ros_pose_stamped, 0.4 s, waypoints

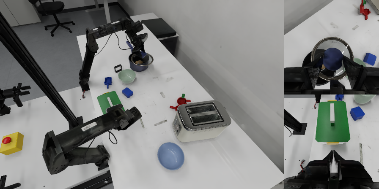R 149 -162 84, -5 57 -82, 100 7 -2, 0. L 469 258 174, 36 -33 -88, -65 -76 2, 59. Camera 123 -568 798, 24 58 -78, 92 -39 0
right_pose: {position: {x: 0.1493, y: -0.1618, z: 0.0844}, orientation: {x: -0.653, y: -0.696, z: -0.199, w: 0.224}}
right_gripper: {position: 0.0000}
left_pose: {position: {x: 0.4690, y: 0.2575, z: 0.1741}, orientation: {x: 0.909, y: -0.334, z: 0.231, w: 0.094}}
left_gripper: {position: 0.0587}

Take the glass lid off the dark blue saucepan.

right_pose: {position: {x: 0.1493, y: -0.1619, z: 0.0843}, orientation: {x: -0.653, y: -0.696, z: -0.200, w: 0.224}}
left_pose: {position: {x: 0.4875, y: 0.1603, z: 0.1541}, orientation: {x: 0.905, y: -0.332, z: 0.248, w: 0.092}}
left_gripper: {position: 0.0184}
